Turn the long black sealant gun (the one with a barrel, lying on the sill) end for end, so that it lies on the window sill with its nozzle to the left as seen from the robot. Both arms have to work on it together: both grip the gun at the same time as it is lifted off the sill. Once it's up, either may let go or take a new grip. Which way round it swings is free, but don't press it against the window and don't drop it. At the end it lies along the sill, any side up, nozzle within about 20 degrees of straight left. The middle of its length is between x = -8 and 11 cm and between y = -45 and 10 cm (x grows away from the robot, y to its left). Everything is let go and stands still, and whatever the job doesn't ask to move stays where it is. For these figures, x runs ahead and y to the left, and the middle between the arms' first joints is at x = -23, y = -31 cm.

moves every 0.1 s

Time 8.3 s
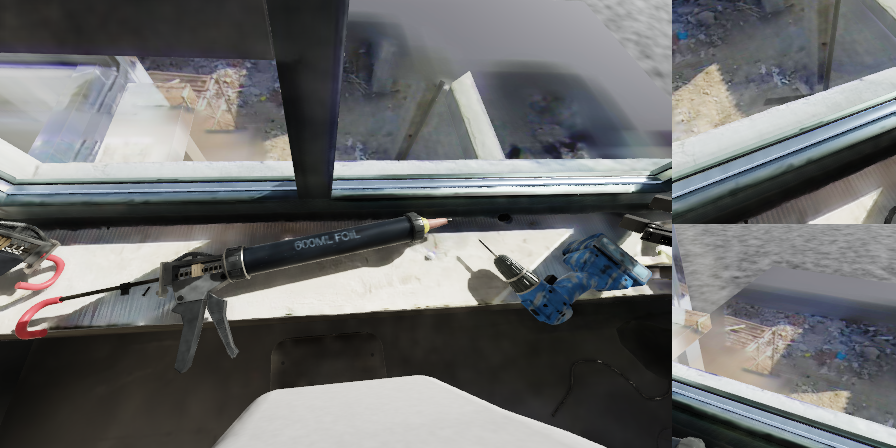C566 R610566285464560572589499545065e602545204 L403566272518583552594500467065e407537201

R496502501500498499500 L505503502499502501500
R491505501500496498500 L510505503499504502500
R489506501500494497500 L513506504499504502500e499496492
R489507501499494497500 L513507504498504502500e497493490
R488507502499495497500 L511507502498504502500
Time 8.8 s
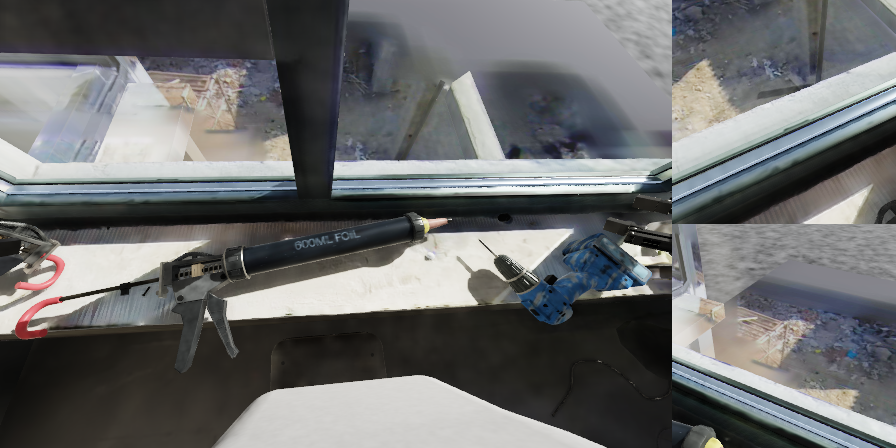C566 R606568286462562569585495552065e601546205 L408569274519585549592502461065e406536200

R488506502500495497500 L512506503498504502500
R491504501500496498500e500499497 L509505503499503502500
R492505501499496498500e501498497 L510505504499504502500e497495497
R492505501499496497500 L511506504499504502500e496494496
R491505501500495497500 L511506503498504502500
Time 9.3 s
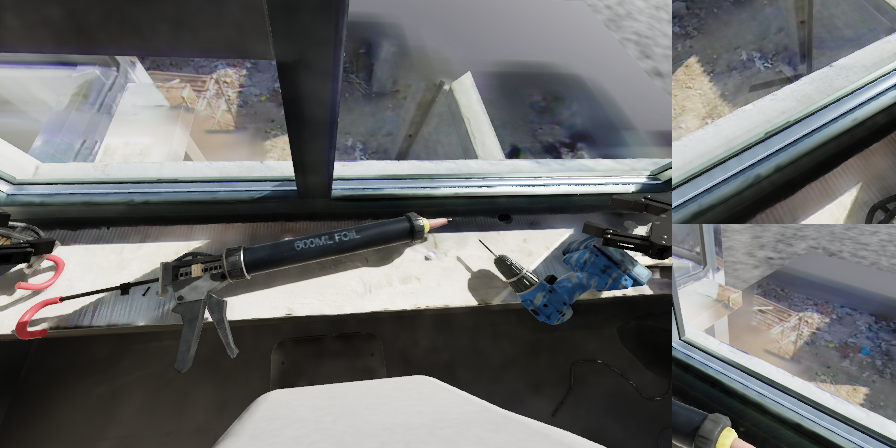C566 R601571286459564565580492559065e601546205 L414572275520587545589503455065e406535200

R490506502500494497500 L511506503498504502500
R489506502500495498500 L512505504499505503500
R488506502500495498500 L513506503498504502500
R492505501500496498500 L510505502499503501500
R492505501499496498500 L509505503499503502500
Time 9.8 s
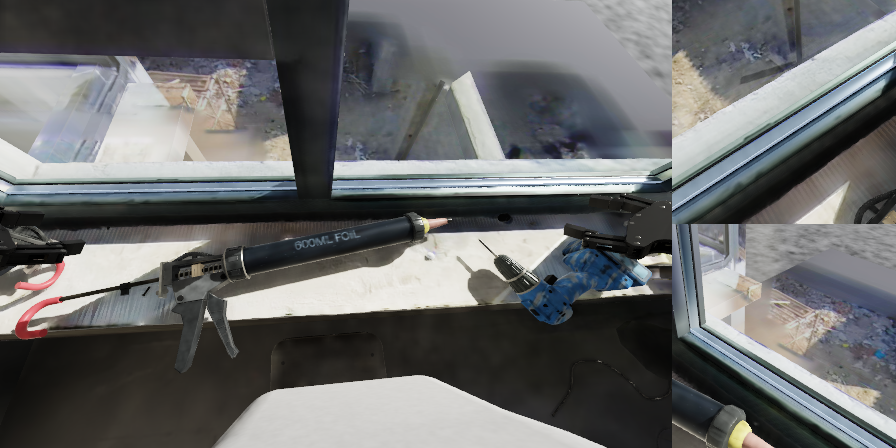C566 R596573287456566561575488565065e600547206 L419575277519589541586505449065e405536203

R490505501499495497500 L511506503498504502500e497498504
R488506502500494497500 L514506504499505502500e496497505
R489506502500495497500 L512505504499505502500
R489506501499495498500 L512506504499504502500
R489506501500495497500 L512506504499504503500
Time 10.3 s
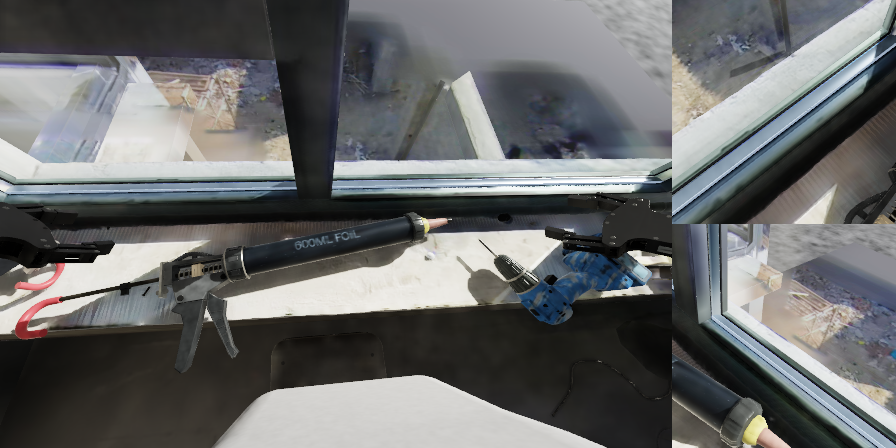C566 R591576288455569557568485572065e600548208 L426578278519591538582507443065e404536207

R492505501500496498500 L510504502499503502500
R491504502500496498500e501499500 L510504503499504502500
R490505502500495498500 L512506503498504502500
R491506501500495497500 L514506503498504502500
R491506501499495497500 L513505503499505502500
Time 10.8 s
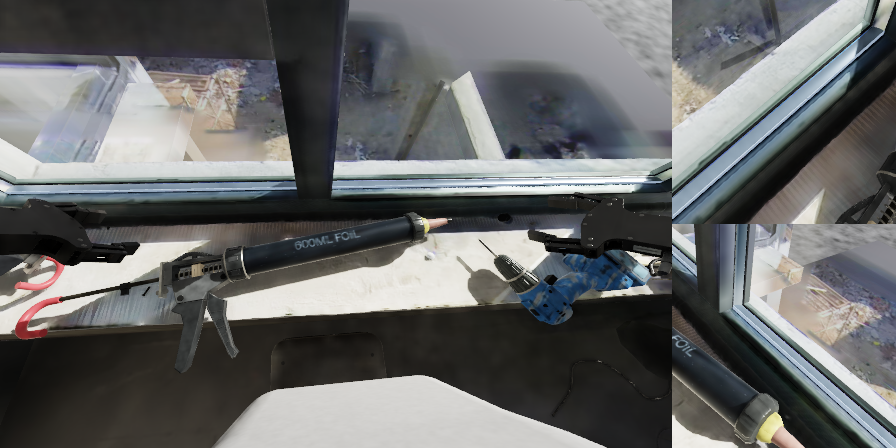C566 R586579288453571552561483578065e600548209 L431581279518592534578508437065e405537212

R490505502499495497500 L513505503499505502500
R490505502500495497500 L514506503498504502500
R492505501500496498500 L511505503499503501500e497497509
R491505502500496498500 L511504503499504501500e497496508
R490505502500495497500 L510505502499504502500
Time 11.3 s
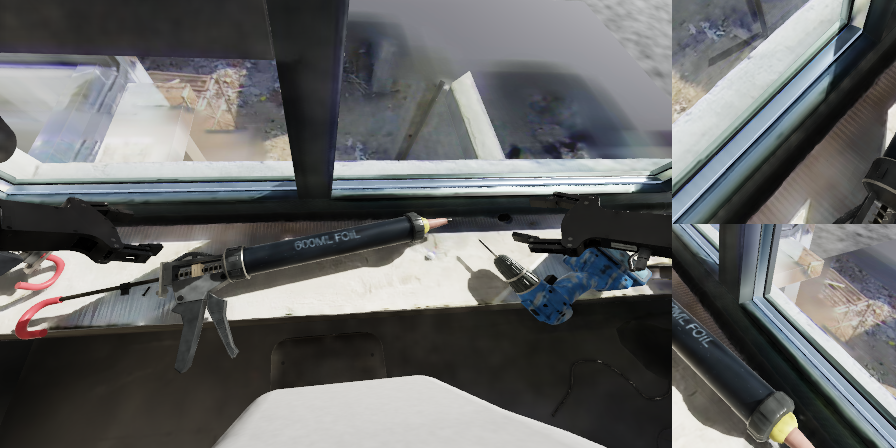C566 R582581289452573548554481582065e599549211 L437583280518594530573508433065e404537216

R489505502500495497500 L513505503499505503500
R489506502500495497500 L514505503498504502500
R489506502500495497500 L514505504498505502500
R489505503500495497500 L513506503499504502500
R492504502500496498500 L511505502499503502500
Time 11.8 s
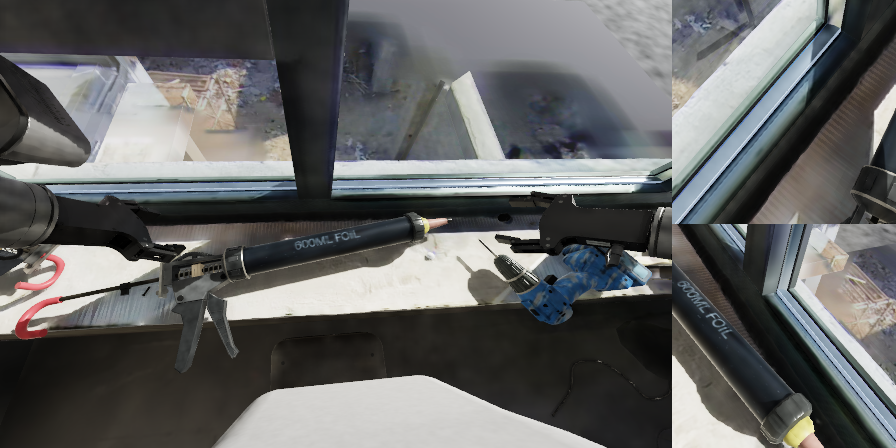C566 R576584290452576543545479587065e599550214 L444586281516595526567509427065e406538225

R492504502500496498500 L511504502499504502500e500497512
R491505502500495498500 L513505503499504502500e500496513
R489505503500494498500 L513505503499504502500
R489505503500495497500 L513505503499505502500
R489505502500495497500 L514505503498505502500
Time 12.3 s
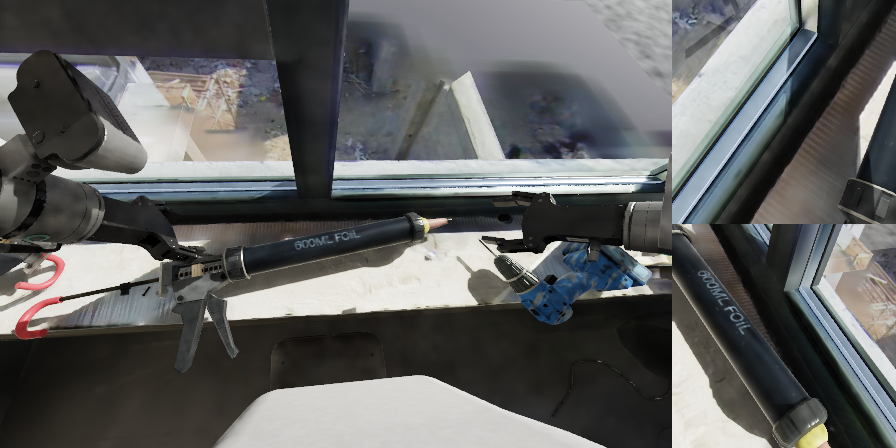C566 R572587290452579538536478591065e598550217 L450589282514596523562509422065e408537231

R489505502500495497500 L514505503498504502500
R492505502500496498500 L511504503499503501500
R491504502500496498500 L511504502499504501500
R490505502500495498500 L512505502499504502500e503496514
R489505502500495497500 L515506502499504502500e504496516
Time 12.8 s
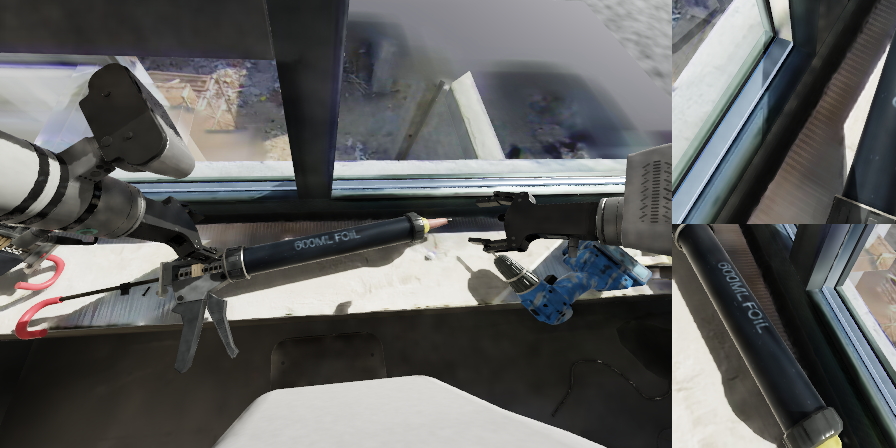C566 R567590291453581534527477593065e598551220 L456592283513597519556509418065e411537238

R490506502500495497500 L513505503499505502500
R489505503500495498500 L514505503499505502500
R489505503500495498500 L515505502499504502500
R491504502500496498500 L512504501499503502500
R491504502500496498500 L512504502498504502500
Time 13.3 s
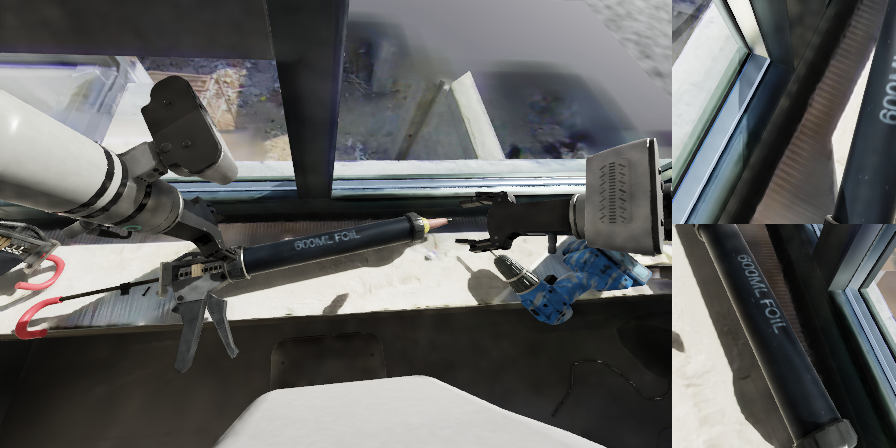C566 R562592292454583530518476595065e597551223 L463594284510598516550509414065e415537245

R490505502500495497500 L513505502498504502500
R489505502500495497500 L515505502499505502500
R490505502500495497500 L515505501499504502500e508496514
R490505502500495497500 L515505501498504502500e509495514
R489505502499495498500 L514505502498505501500
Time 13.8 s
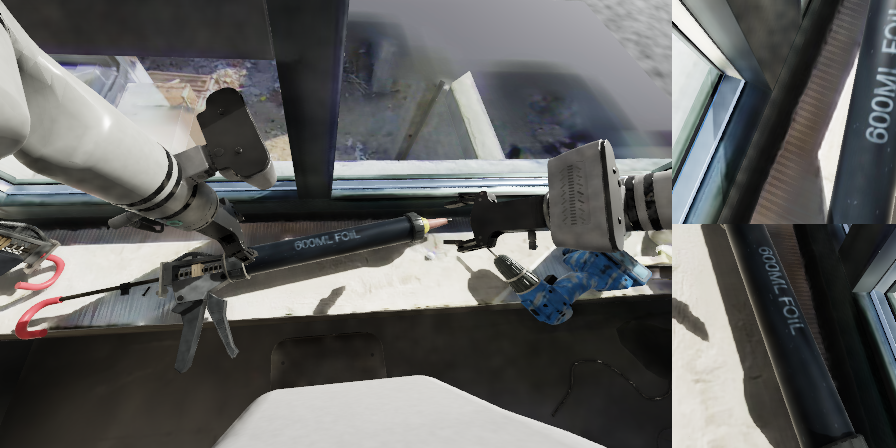C566 R558595292456586525508476597065e595552227 L469597285508599512544507410065e420536252

R490505502499496498500 L513504501499504501500
R491505502500496498500 L513504501499504501500
R490505502500495498500e502498507 L514505501499504502500
R489505502500495497500e502498508 L515505501499504502500
R491505503500495497500 L516505501498505502500
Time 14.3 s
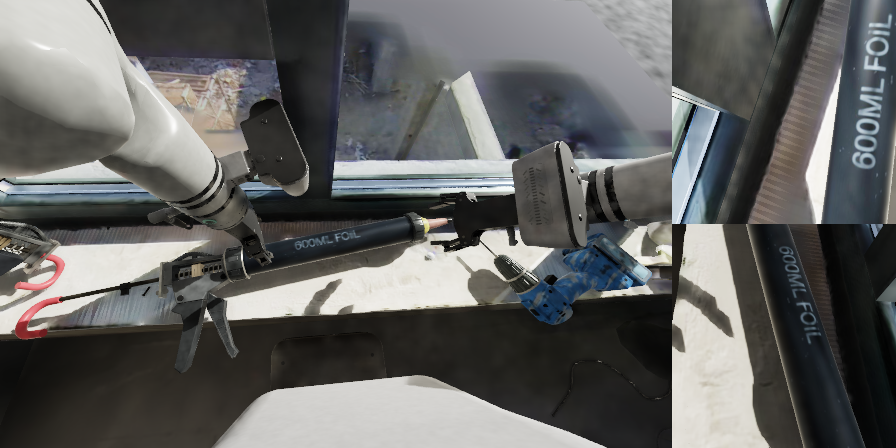C566 R552598293457588521499477597065e595552231 L475600285505599509537506407065e427536256

R492505503500495497500 L515505501498505502500
R492505503500495497500 L514504501499504501500
R491504502500496498500 L513504501499504501500
R494502501 L508503501
R494502501500497499500 L509502500500502501500
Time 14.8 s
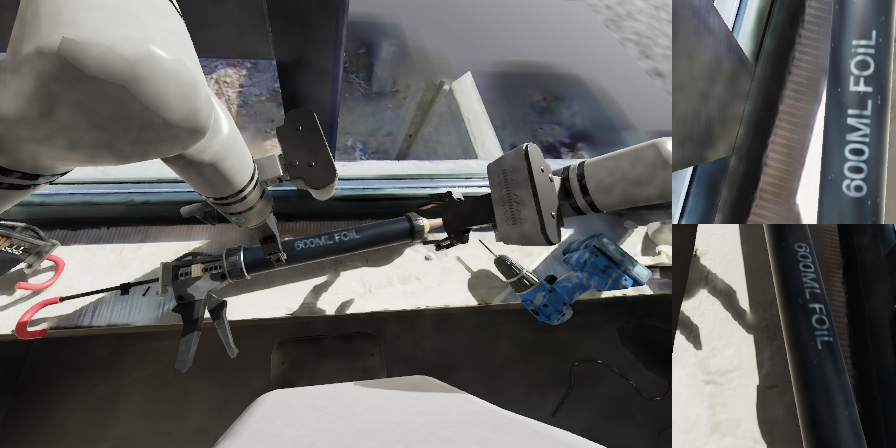C566 R549600293459590518492477597065e594551235 L481602285503600507532505405065e433536260

R494503501500497498500 L508503500499502501500
R493503502500497498500 L510503500499503501500
R494503501500497499500 L509503500499503501500
R494503501e503497505 L509502500
R495503501500498499500e504497504 L507502500500502501500
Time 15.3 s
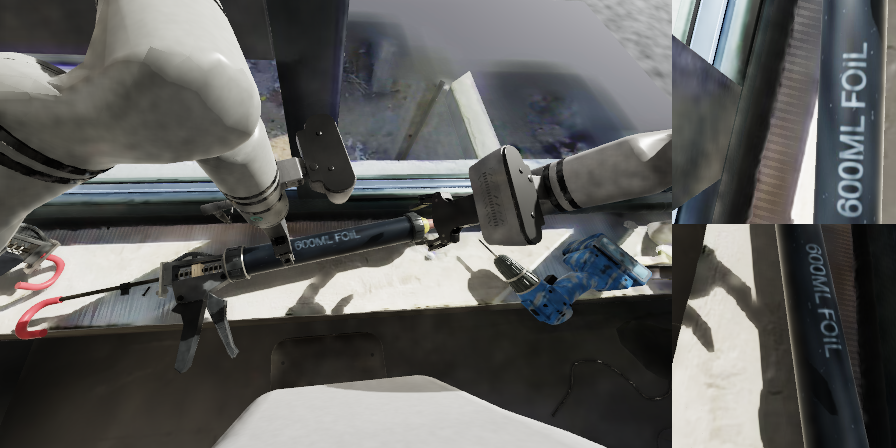C566 R546602294461591515486478597065e594551237 L485603285502600505528504404065e437535262

R497502502 L506502500
R497501502500498499500 L506502500499502500500
R497501501 L505502501e503495505
R497501500500498499500 L505501500499501501500
R498502500 L504501500
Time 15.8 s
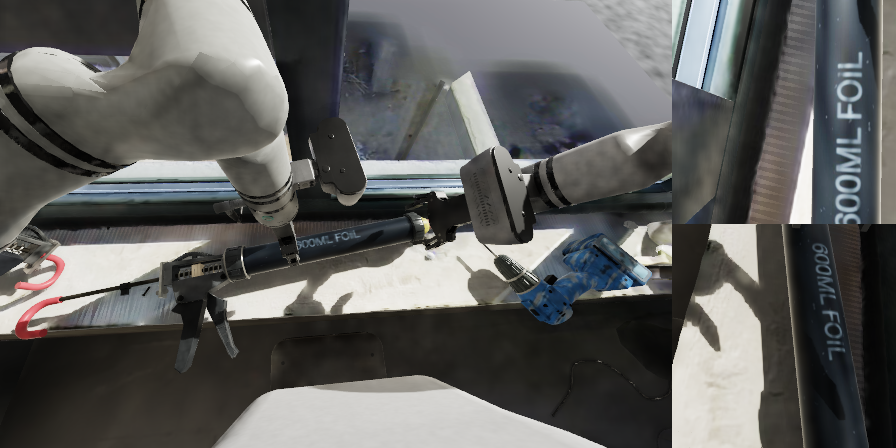C566 R545602294462591514483478596065e594550239 L487604286500600504526504404065e439534264

R498502501500499499500 L504501500500502500500
R497502501 L504501500
R496501501500498499500 L503501500
R497501500 L503501499500501501500
R498501500 L504501500
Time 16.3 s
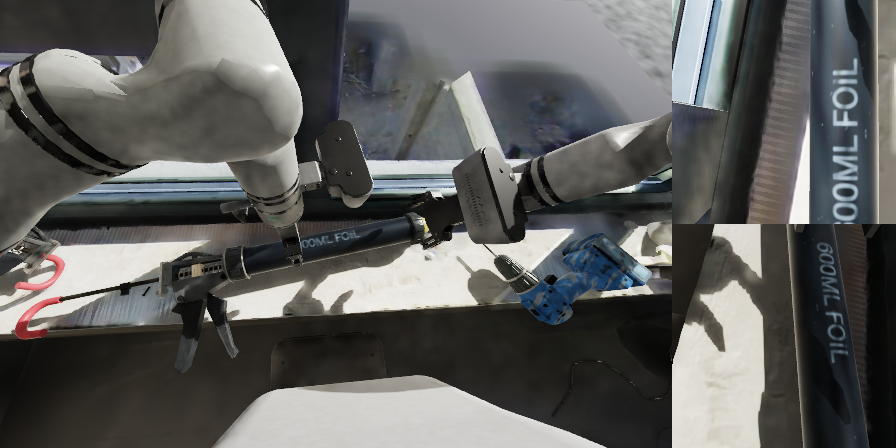C566 R544603294463592513481478596065e593550240 L488604285500600504524504403065e440534264

R498501500 L504501500
R497501500500499499500e503497503 L503502500499501500500e502494505
R497501500e504497504 L503502500e502493506
R499501502500498499500 L503500501500501501500
R499501501 L503500501
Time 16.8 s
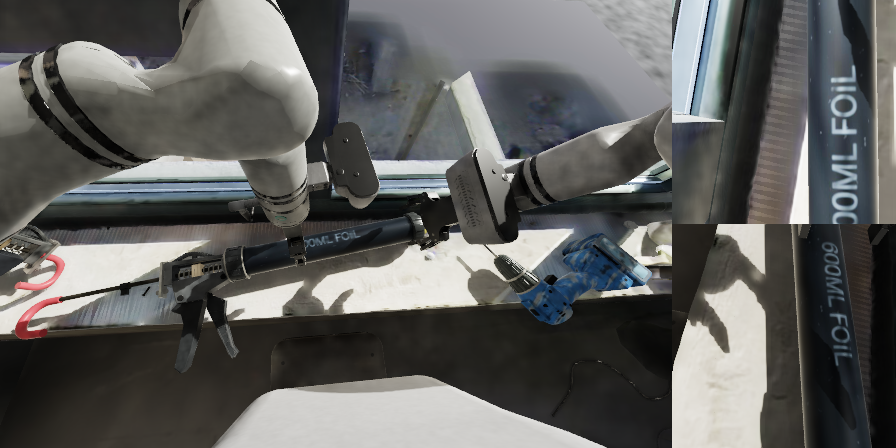C566 R543604294464592512479479596065e594550241 L490605286499600503523503403065e442532266

R498501501 L503501500
hold
hold
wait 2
R499503501 L500503499
R498507501 L501507499
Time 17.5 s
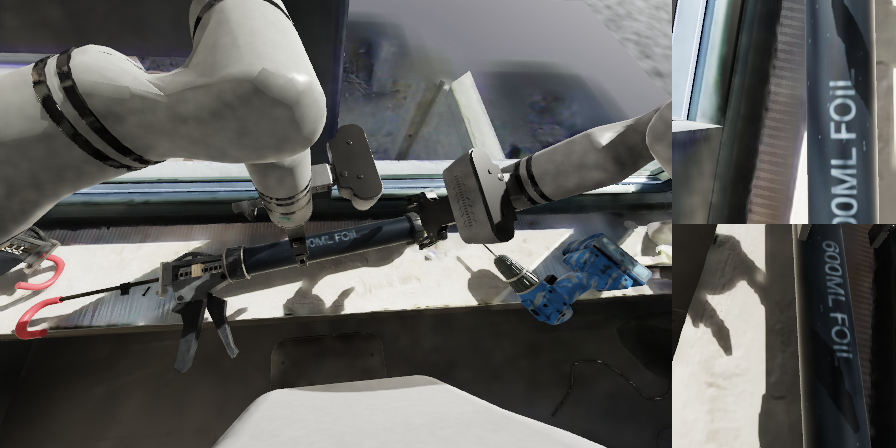C566 R542605295464592512479479595065e593550242 L491606286499600503522504403065e442532266

R497510501 L501509498499500500500
R498510500500499500500 L500509498
R498510500 L500509499
R498510501 L500509499499499500500
R498508501 L501507498
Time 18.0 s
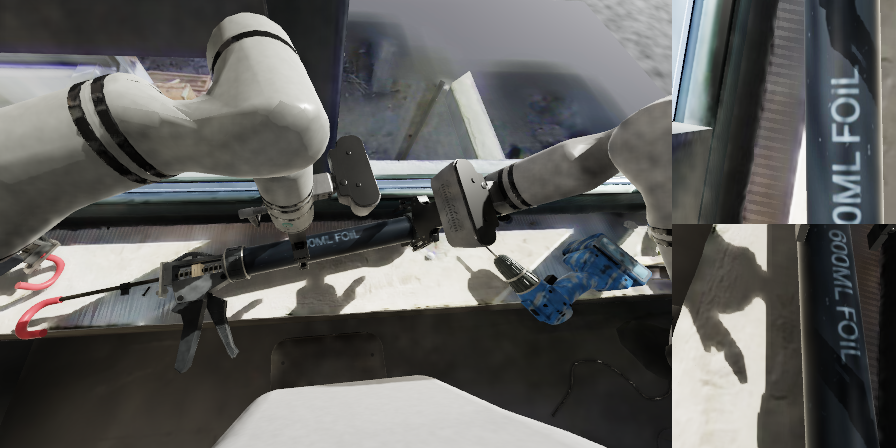C566 R541609296464592512477479595065e592550241 L491610285499600502523502403065e443534265

R497508500 L500508498e497497501
R497509500 L500509499e497497502
R497509500e503498501 L499508501
R497508501e504498502 L499508501
R499506501 L499508500
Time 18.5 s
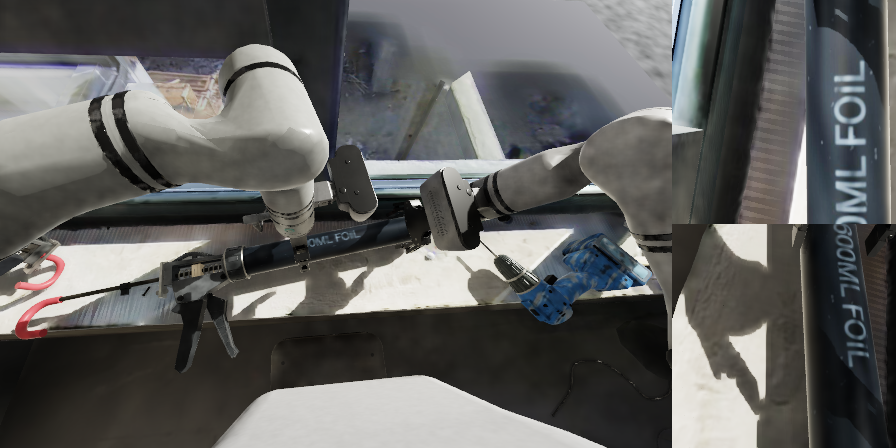C566 R539613296463592512478479595065e592551240 L491614285499600502523502403065e443534265

R499505501 L500507499
R498505501 L500506499
R498505500 L500506499
R498505500 L499505500
R498505500 L500505500e498496503
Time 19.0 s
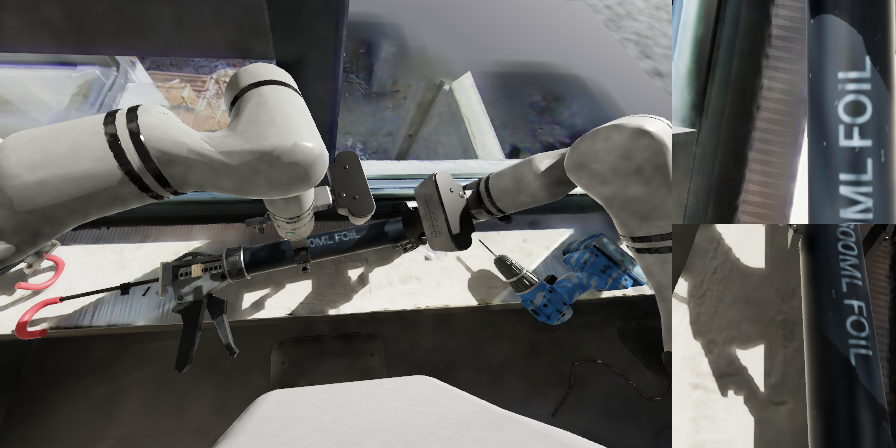C566 R539616296464592512478479595065e592551240 L491617285499600502523502403065e443535264

R498504500e504497503 L500505499e498495503
R499503500e505497503 L499503501
R501503501 L499502501
R500503501 L499503500
R499503500 L500503500
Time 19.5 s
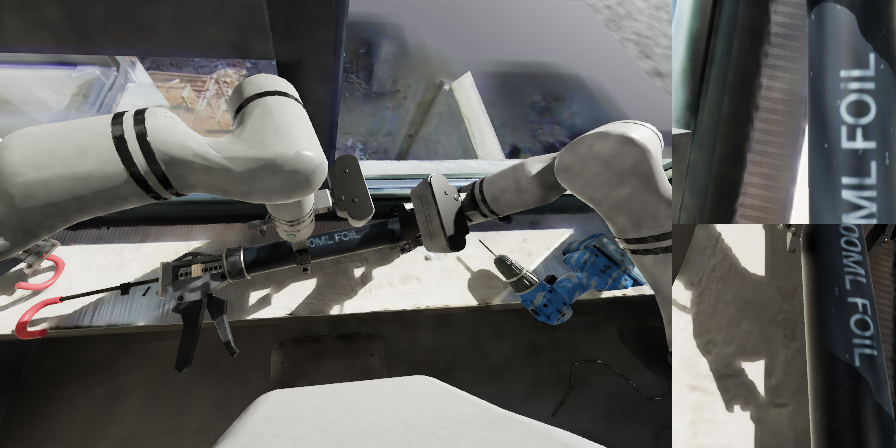C566 R538618296464592512478479595065e592550241 L491619285499600502523502403065e443534265

R499502500 L500503500
R499503500 L500503499
R499503501 L499504499
R498503500 L499504499
R498503500e503497503 L500504499e498496503
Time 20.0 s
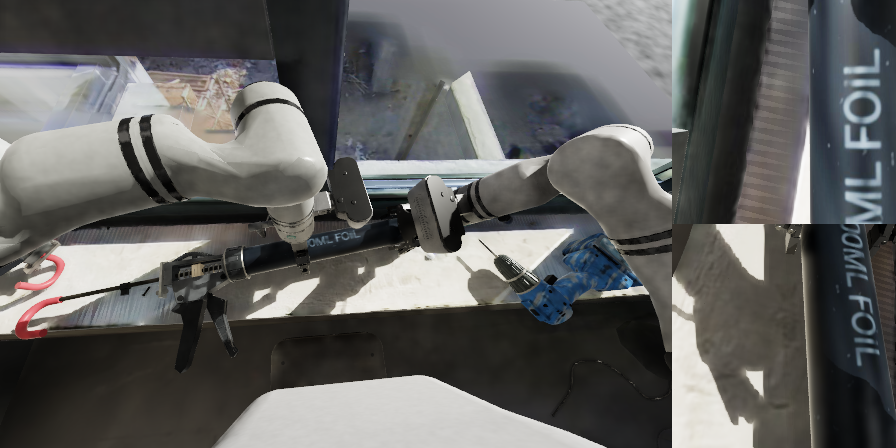C566 R538619297464592512478479595065e592551241 L491620285499600502523502403065e443534265

R498503500e504497503 L500503499e499495504
R501502501 L499502501
R501501501500500500460 L499501501500500500460
R501500500499500500460 L500500500499500500460
R501499501500500500460 L500500500499500499460
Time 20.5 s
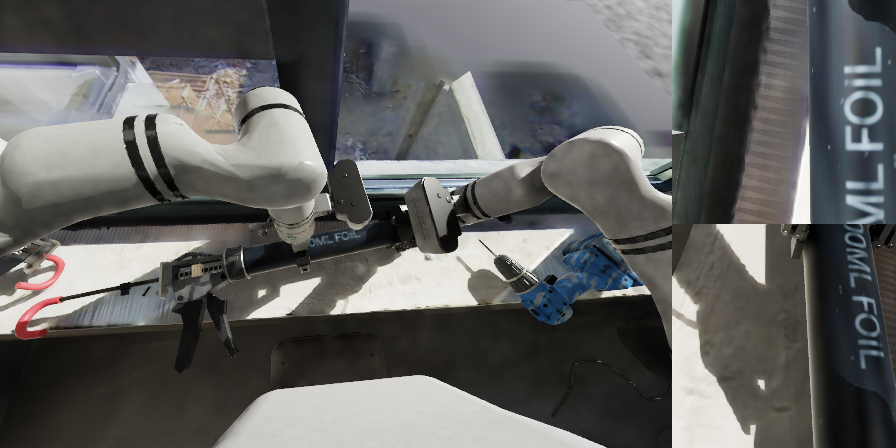C566 R537620296464592512478479595054e593550242 L491621285499600502523502403055e443533265

R501499501500500500460 L500500500500500499460
R500499501500500500460 L500500499500500500460
R501500500
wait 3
R501493500 L500494499
R501487500 L500488499
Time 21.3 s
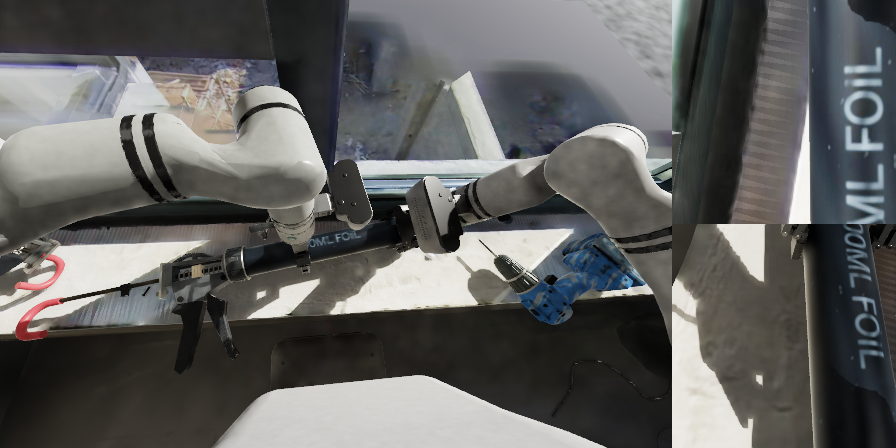C566 R537619296464593511477480595054e593550242 L491620285499600502523502403055e442533266

R500478499 L499478498
R500472498 L499471497
R501470494 L500469493
R501470491 L500469490
R501482495 L500481494
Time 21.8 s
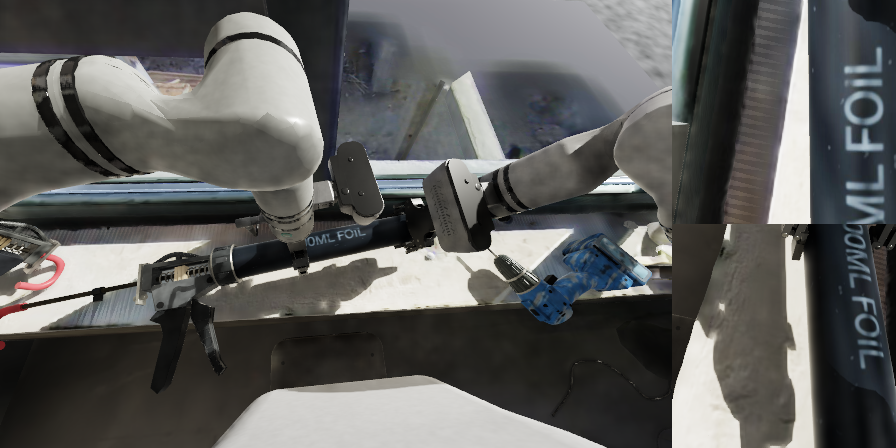C566 R537606292464592511477480595054e596548243 L491608281499600502523502403055e441529268

R501494501 L500493500
R501498503 L500498502
R501499502 L500498501
R500499502
R500499502
R500499502
R500499502
R501499502
R501499502
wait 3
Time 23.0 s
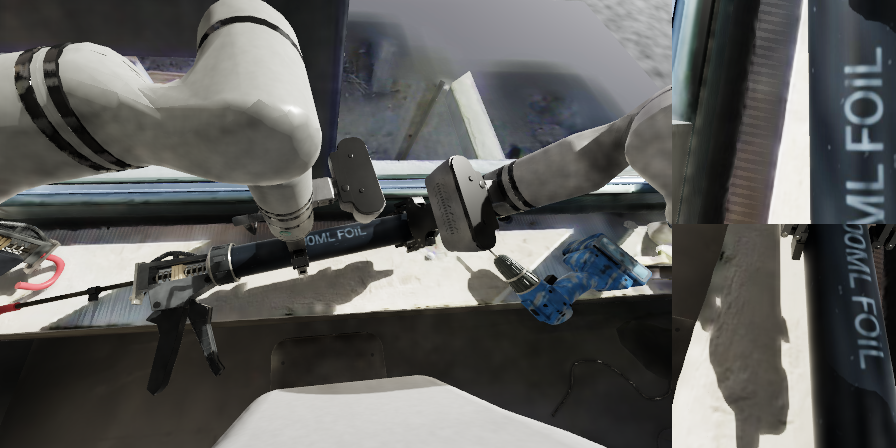C566 R537605292463592511478480595054e596548244 L491606281499600502523502403055e441528268

R501500501501500500514
R501500501501500500512
R500500501500500500510
hold
hold
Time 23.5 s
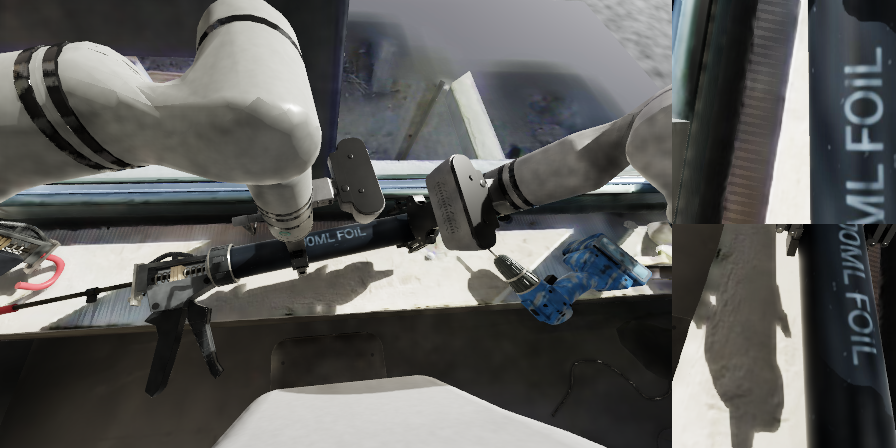C566 R537605293463592512477479595064e596548244 L491606281499600501523501403055e441528268

R500501498
R500501498
R505489497
R509478495
R514465495
R518457493
